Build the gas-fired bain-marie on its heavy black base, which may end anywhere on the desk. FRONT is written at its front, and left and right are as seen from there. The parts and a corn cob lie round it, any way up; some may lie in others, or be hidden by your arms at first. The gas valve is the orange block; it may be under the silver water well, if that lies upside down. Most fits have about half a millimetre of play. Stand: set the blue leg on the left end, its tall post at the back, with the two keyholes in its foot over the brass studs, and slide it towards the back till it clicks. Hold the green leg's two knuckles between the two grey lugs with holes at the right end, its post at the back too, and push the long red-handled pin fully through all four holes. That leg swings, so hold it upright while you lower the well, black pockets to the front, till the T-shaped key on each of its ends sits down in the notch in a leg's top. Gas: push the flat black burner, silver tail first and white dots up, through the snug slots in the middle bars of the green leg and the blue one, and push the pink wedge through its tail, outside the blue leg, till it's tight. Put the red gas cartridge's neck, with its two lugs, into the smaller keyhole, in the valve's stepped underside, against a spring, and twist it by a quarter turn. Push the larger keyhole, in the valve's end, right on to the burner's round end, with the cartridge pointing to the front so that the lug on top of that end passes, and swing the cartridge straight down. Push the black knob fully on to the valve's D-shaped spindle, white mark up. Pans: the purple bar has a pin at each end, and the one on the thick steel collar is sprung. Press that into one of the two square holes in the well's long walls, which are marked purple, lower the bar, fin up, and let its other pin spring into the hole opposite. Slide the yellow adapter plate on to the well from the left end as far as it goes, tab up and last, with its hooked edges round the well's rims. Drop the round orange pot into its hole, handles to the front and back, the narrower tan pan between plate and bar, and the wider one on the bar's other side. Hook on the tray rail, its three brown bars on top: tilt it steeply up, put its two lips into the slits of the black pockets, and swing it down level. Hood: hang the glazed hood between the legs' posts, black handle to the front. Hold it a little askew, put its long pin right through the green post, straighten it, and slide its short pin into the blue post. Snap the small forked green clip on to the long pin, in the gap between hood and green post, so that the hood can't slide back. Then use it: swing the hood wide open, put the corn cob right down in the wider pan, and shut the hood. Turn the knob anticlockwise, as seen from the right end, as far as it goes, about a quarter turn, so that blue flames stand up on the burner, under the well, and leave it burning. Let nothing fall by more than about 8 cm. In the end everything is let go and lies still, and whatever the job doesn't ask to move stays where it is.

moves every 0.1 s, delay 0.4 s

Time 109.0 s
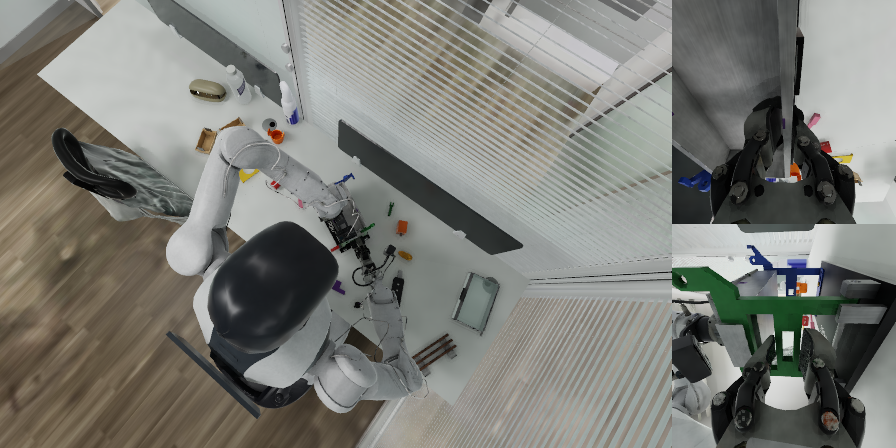C578 R520808309465498594498600502033e547760188 L494797324500600500411501455009e436683344

hold
hold
R505497486
R511494472
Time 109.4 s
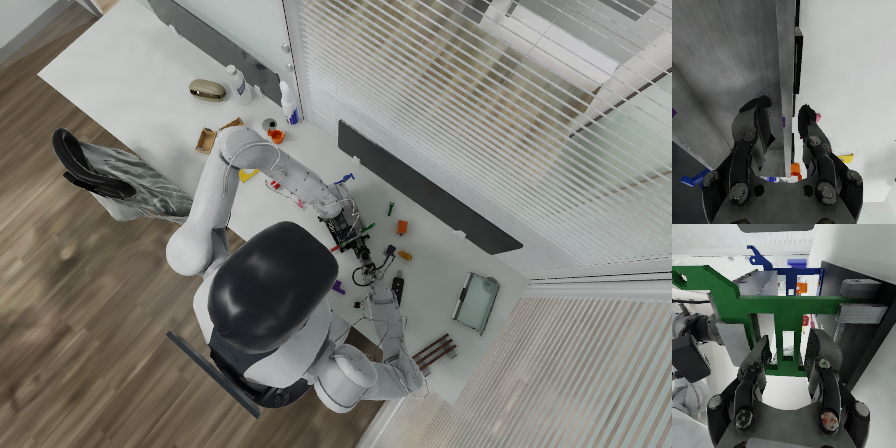C578 R520808309465498594498600502041e548758186 L494797324501600500411501455029e436682344

R514492463502500494532 L499489500
R513489463504500489532 L499477499
R514490458504504481520 L501464500
R514492452504506474500e501470456 L500458501
R512497448501508473500e498467456 L501465501
R513503449498511474500 L501475501
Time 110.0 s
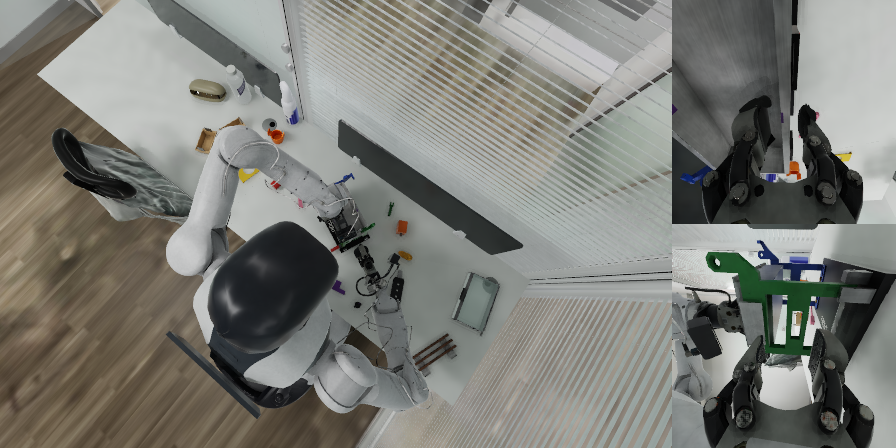C578 R524804296465497594506600505070e550752177 L494793324500600500411500454029e435680343

R508504460497509482500 L500488500
R505503471497507488500 L500495501
R506502476497506489500
R506503475496506489500
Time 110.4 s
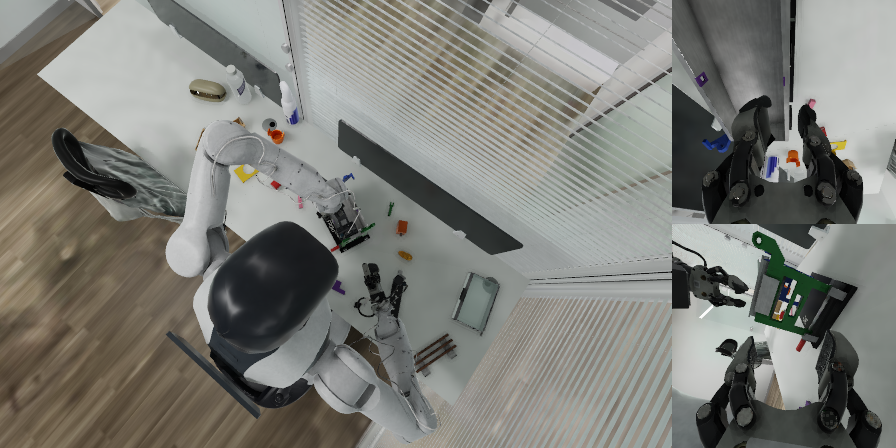C578 R531803277477507597546589504073e552741164 L494780324500600500411500455029e431672342

R510504461489509483500
R513504446483511477500
R512503436476507477500
R513503433470504478500
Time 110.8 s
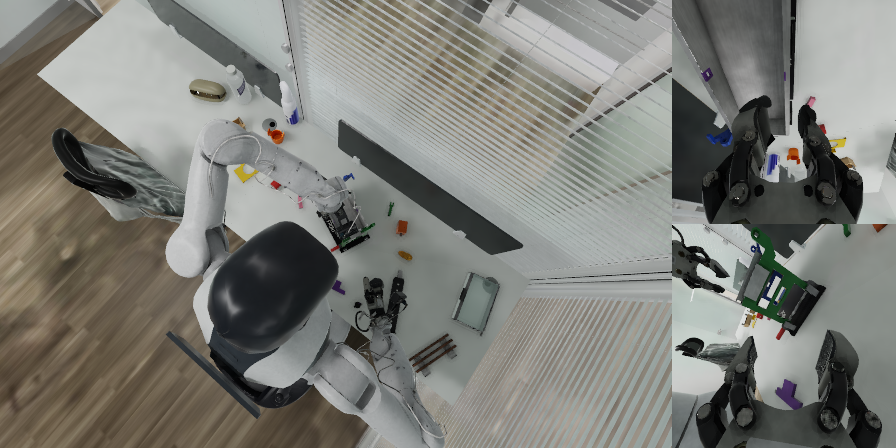C578 R534804266489515598561579495073e554728158 L494779324501600500411501455029e430671342

R516505434469498479500
R517508435469492481500
R518514443473487484500
R517516452476485487500
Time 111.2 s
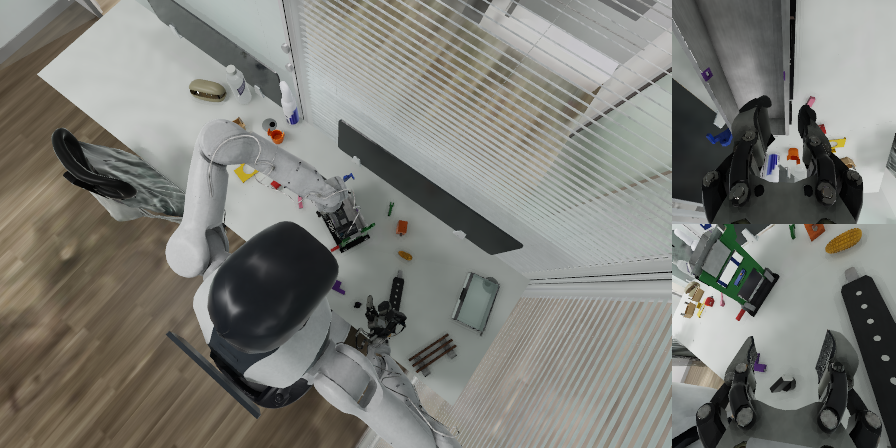C578 R542806242512547587582545464073e559708159 L494779324501600500411501455029e430671342

R514517465482488491500
R509515477487491495500
R506513484490494497500
R505511488492495497500
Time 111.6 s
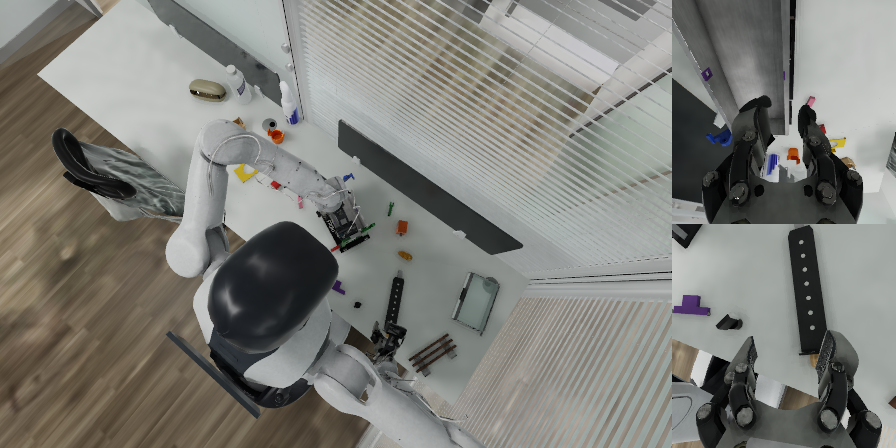C578 R549811219515574565594509468073e563691166 L494779324501600500411501455029e430671342

R503507493495497498500
R501502498
R500501499
hold
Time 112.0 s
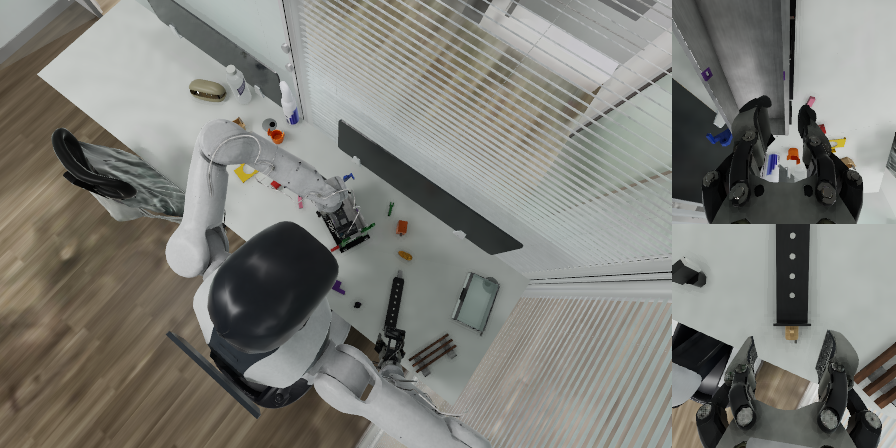C578 R551817211513583554597500477073e564688168 L494779324501600500411501455029e430671342

hold
R501508504
R502515508
R502510507
R502508506
R502510506
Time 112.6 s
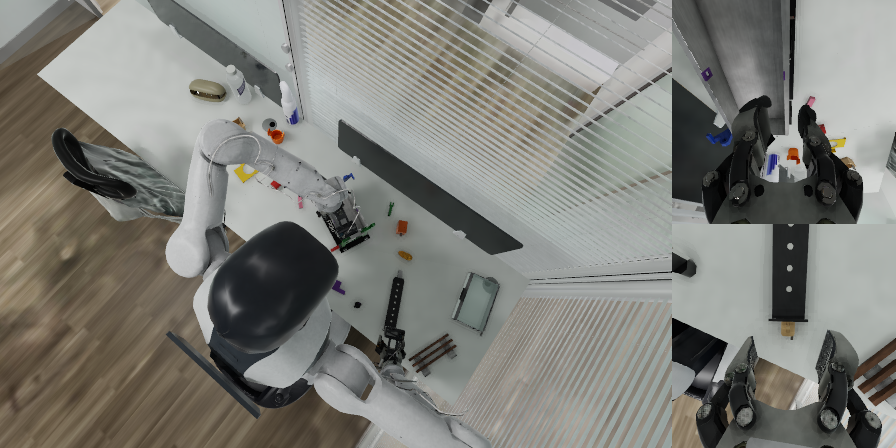C578 R552819211513584553597499477073e564690167 L494779324501600500411501455029e430671342

R502510506
R502508505
R501506504
R501506504
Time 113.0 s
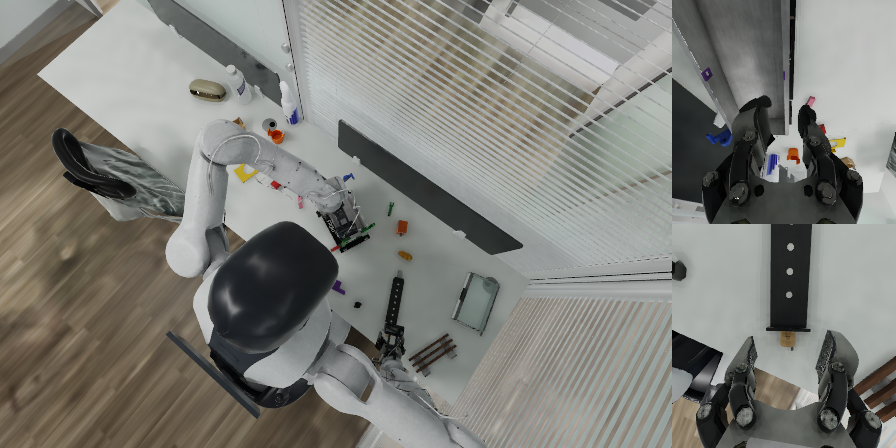C578 R552823214513584553597499477073e564694165 L494779324501600500411501455029e430671342

R501506503
R501506504
R500505504
R500503503500500501460
